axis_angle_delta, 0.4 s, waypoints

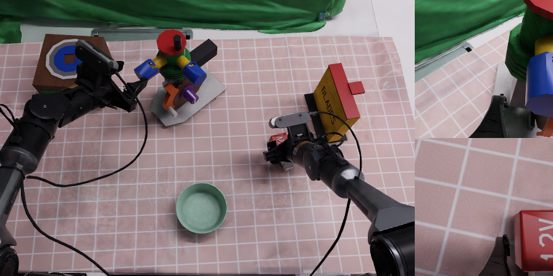R 346 -200 39, 49 14 -86, 27 -96 -1, 68. L 426 156 228, 70 -53 -49, -61 -79 -1, 57. Camera 10 -3 912, 37 -1 -93, 1 -100 1

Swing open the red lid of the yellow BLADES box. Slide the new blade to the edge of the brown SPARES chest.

right position: -0.1 -1.9 5.5; rotation: 0.59 0.10 -0.80 10.1; gripper: 6.8
left position: -1.8 4.2 -0.2; rotation: 0.89 0.14 -0.44 11.3; gripper: 4.6
